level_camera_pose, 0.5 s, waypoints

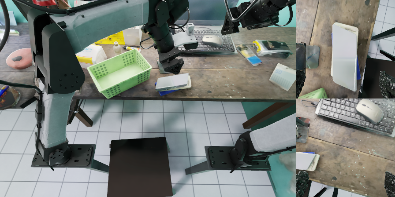R 296 293 446, -9 88 47, 97 -3 25, 94. L 94 399 397, 41 91 7, 17 0 -98, 93. Camera 548, 0 86 51, 100 0 0
R574573362491588547597497525094 L524600349541591507517500402093

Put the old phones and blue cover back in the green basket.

R579569354484587547595500532094 L524605348529596505518499402094
